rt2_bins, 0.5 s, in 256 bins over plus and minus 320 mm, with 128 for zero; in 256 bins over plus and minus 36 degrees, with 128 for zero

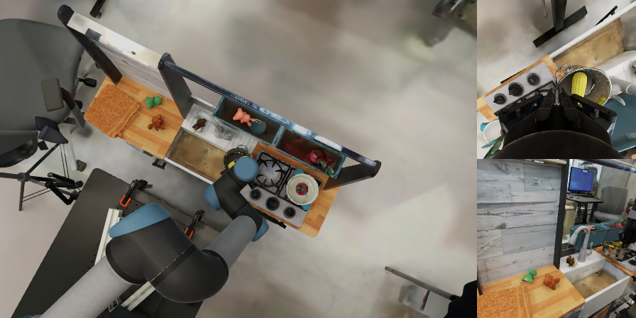R 689 -100 284, 0 0 -100, 48 87 0, 6. Camera 595 -127 1615, 10 6 -99, 48 -88 0

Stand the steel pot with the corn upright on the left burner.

0 126 105 129 129 127 110 254
